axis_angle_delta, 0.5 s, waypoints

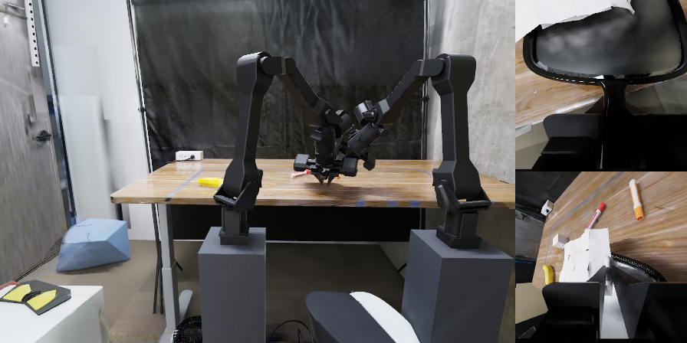R 428 -74 101, 53 49 -69, 2 -82 -57, 7. L 299 -7 58, 47 -12 -88, -30 -95 -3, 10. Camera -634 166 301, 97 5 -22, 5 -100 -1

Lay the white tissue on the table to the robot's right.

right position: -0.4 -0.9 -0.6; rotation: -0.68 0.64 0.35 0.3; gripper: 0.0
left position: 0.1 0.6 0.1; rotation: 0.20 -0.87 -0.44 0.5; gripper: 0.0
